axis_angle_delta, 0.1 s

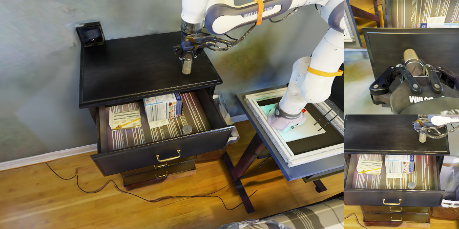R 520 -218 84, -2 -9 -100, 100 0 -1, 45. Camera 785 508 658, -16 -59 -79, -97 24 2

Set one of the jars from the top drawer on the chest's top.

position: 0.9 -1.1 -0.8; rotation: 0.54 -0.81 0.22 0.8; gripper: 0.5
